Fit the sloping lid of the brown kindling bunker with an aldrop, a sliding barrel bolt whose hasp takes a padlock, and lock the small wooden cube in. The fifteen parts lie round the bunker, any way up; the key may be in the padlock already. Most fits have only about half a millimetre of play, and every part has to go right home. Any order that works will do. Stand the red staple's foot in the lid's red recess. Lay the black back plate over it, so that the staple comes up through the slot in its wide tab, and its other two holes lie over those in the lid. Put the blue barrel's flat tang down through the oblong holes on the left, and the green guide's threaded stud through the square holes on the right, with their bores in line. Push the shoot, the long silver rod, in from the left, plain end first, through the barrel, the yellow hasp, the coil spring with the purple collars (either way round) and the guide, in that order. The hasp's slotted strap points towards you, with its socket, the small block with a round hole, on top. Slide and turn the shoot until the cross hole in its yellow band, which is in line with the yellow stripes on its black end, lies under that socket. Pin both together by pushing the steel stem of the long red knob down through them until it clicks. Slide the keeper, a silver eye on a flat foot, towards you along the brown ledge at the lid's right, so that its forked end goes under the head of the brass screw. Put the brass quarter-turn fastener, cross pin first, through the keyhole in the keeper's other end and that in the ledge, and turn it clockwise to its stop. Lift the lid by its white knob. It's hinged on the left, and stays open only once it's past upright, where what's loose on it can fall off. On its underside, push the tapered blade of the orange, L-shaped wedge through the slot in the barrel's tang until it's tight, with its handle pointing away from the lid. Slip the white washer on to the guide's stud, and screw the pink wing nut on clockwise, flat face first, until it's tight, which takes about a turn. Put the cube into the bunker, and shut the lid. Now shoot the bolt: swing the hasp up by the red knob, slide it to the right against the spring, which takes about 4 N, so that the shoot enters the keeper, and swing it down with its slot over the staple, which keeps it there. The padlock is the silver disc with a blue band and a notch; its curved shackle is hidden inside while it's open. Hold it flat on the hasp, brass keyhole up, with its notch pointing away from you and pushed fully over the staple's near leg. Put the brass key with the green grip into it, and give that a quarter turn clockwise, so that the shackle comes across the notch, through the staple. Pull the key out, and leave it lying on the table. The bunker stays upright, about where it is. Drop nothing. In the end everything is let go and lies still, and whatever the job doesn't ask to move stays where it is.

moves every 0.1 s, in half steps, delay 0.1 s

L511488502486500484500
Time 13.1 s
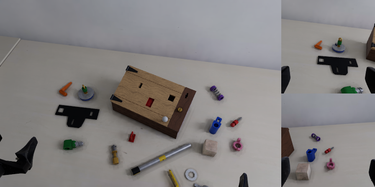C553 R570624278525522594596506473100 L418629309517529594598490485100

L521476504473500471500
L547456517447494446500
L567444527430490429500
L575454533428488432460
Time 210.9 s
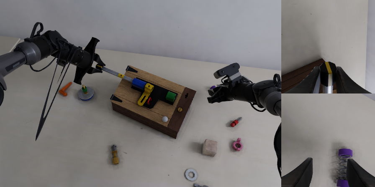C553 R572662370472573562590498543042 L463644385548580536540444572020

R519502533507510505500
R509480533511506502500
R510464528512506499500
R509460525512504499500
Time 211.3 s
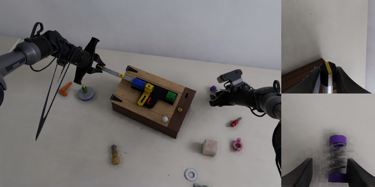C553 R573667371472573562592502540042 L463644385548580536540444572020

R509458523510504500500
R509456521510504500500
R509456521510504500500
R508462519510504500500
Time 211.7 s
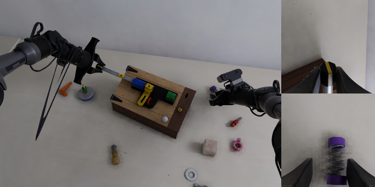C553 R574666372472573563591501540042 L463644385548580536540444572020

R505466515508504500500
R504476509506502501500
R503486503
R502496502
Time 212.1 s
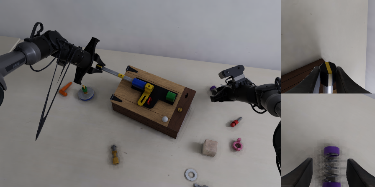C553 R574662374473570566592500539042 L463644385548580536540444572020

hold
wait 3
R496514511
R492524522498498498500
R491534526
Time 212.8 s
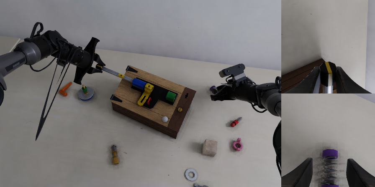C553 R575662376473569567592498539042 L463644385548580536540444572020

R485544524
R484544520
R486540519
R492528512
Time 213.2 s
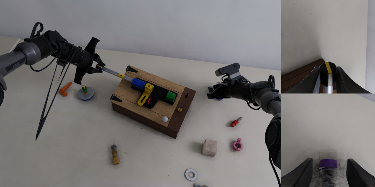C553 R573667380472570566592499540042 L463644385548580536540444572020

R495520505
R498516498498500498460
R498514498498500498460
R497514497496500499473
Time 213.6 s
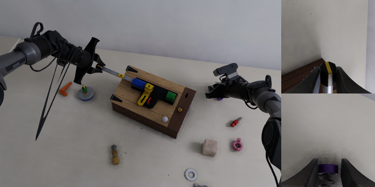C553 R572668381472570566592499539023 L463644385548580536540444572020

R497514497496500501478
R497514497496498501478
R497514497498498500478
R497512495
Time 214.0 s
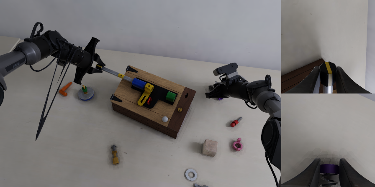C553 R572668382473570566592499539023 L463644385548580536540444572020

R497512495
R497512495
R497512495
R497510495
R499510496
R499510496
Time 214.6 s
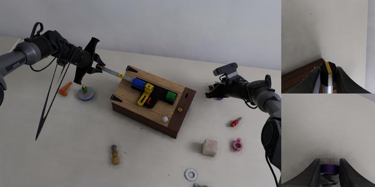C553 R572668382473570566592499540023 L463644385548580536540444572020

R499510496
R499508496
R499508496
R499508496
R499508496
R499508496
R499508496
R499506496
R499506496
R499506496
R499506496
R499506496
R499506496
R499478496
R499448496
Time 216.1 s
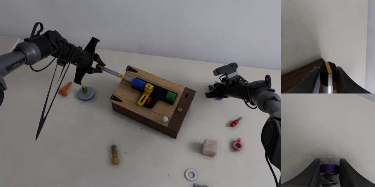C553 R572668382473570566592499539023 L463644385548580536540444572020

R483400487502502498490
R465352481507502494490
R435316473517502492490
R414298471525504491490
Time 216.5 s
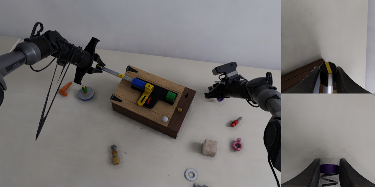C553 R567658376474574562592500539023 L463644385548580536540444572020

R393318457527504492490
R383342449527506494490
R374368439526506497490
R369382434529506500490
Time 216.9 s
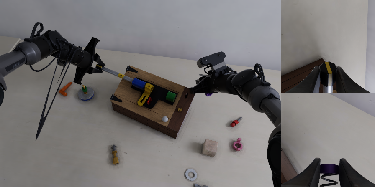C553 R547641365476571567592495538023 L463644385548580536540444572020

R370396428529502502490
R359410414526498509490
R364424410529494512490
R372428409530492514490
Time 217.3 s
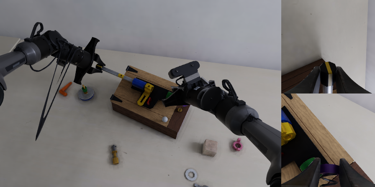C553 R525633350476565572592491538023 L463644385548580536540444572020

R370464397522486518490
R380478397519484521490
R398506407510486520490
R408530415505484515490
